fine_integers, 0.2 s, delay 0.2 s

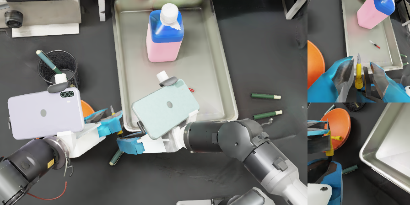R 192 -37 105, 31 57 -76, 42 -80 -43, 3. L 245 -18 136, 52 -55 -65, -17 -82 55, 6. Camera 4 3 866, 34 -15 -93, -18 -98 9
19198,-3744,10535,-24880,-4470,-5765,342,24488,-1796,13588,24103,35,7577,614

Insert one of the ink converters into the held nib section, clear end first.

19334,-3685,10635,-24840,-4375,-5876,0,23312,-2067,12755,24177,90,7352,0
